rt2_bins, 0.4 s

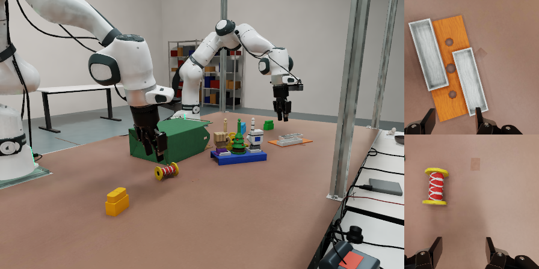R 511 -311 123, -4 24 -97, 97 -22 -9, 59. L 625 487 126, 14 0 -99, 75 -65 10, 54. Camera 1120 -907 397, -57 79 -24, 81 58 0

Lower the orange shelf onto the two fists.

0 131 87 132 126 122 165 85 135 153 117 134 143 159 100
